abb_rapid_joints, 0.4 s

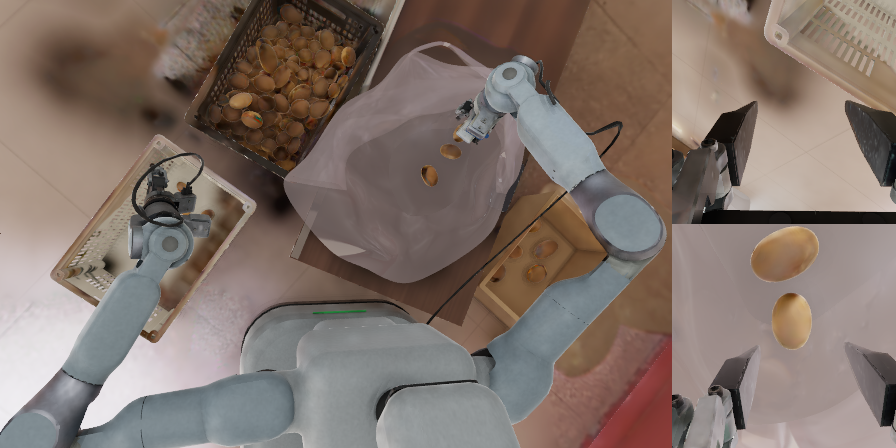R joints 49 58 -112 70 13 27 -64, 559 -333 363, -3 -16 -99, 58 80 -15, 57. L joints -15 6 60 -125 25 28 61, 415 466 416, 49 29 -82, -87 23 -44, 56. Camera 308 200 1468, -1 -15 -99, -2 -99 15
T_ROB_R: MoveAbsJ [49.5,57.9,-112.3,70.5,12.7,27.5,-63.9], vmax, fine, tool0;
T_ROB_R: g_MoveTo 56.8;
T_ROB_L: MoveAbsJ [-14.6,6.4,59.5,-125.0,24.9,27.7,60.7], vmax, fine, tool0;
T_ROB_L: g_MoveTo 55.9;

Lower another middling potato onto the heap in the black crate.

T_ROB_R: MoveAbsJ [48.0,56.6,-110.5,69.8,10.8,28.4,-64.9], vmax, fine, tool0;
T_ROB_L: g_MoveTo 56.6;
